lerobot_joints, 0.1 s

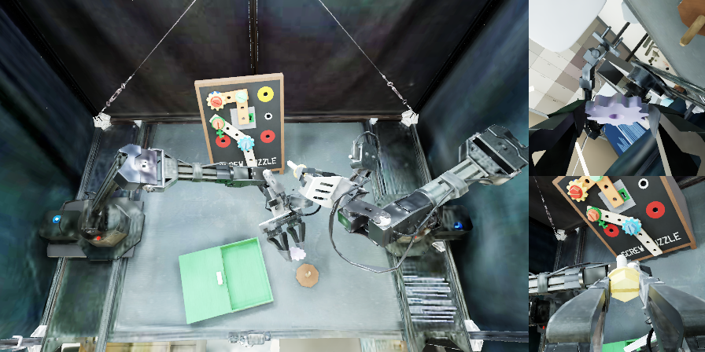R joints 30 -13 8 -62 92 130, 16 -114 371, 76 46 -47, 10 -79 -61, 24. L joints 10 38 -12 -82 70 72, -116 -105 153, -89 -38 -26, 46 -64 -62, 52. Camera -286 -20 962, 44 -1 -90, -1 -100 0
{"right_j1.pos": 29.9, "right_j2.pos": -13.2, "right_j3.pos": 8.0, "right_j4.pos": -62.4, "right_j5.pos": 91.9, "right_j6.pos": 129.7, "right_grip.pos": 40, "left_j1.pos": 9.6, "left_j2.pos": 38.0, "left_j3.pos": -12.1, "left_j4.pos": -81.7, "left_j5.pos": 69.9, "left_j6.pos": 72.0, "left_grip.pos": 88}

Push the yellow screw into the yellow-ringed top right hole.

{"right_j1.pos": 30.1, "right_j2.pos": -12.2, "right_j3.pos": 8.0, "right_j4.pos": -62.1, "right_j5.pos": 91.6, "right_j6.pos": 129.5, "right_grip.pos": 0, "left_j1.pos": 7.2, "left_j2.pos": 39.2, "left_j3.pos": -18.3, "left_j4.pos": -74.4, "left_j5.pos": 66.8, "left_j6.pos": 74.4, "left_grip.pos": 19}
